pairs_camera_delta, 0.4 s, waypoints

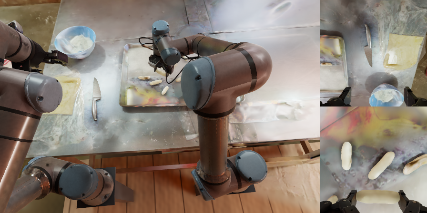R 8 -193 1090, 2 47 88, -85 -46 26, 72. L -383 -151 677, -5 2 100, -100 5 -5, 87. Camera 927, -1 -47 -88

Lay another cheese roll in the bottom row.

R: position x=-100 y=-29 z=+23 rotation rx=-0.5 ry=-13.7 rz=-25.8 grip=-39
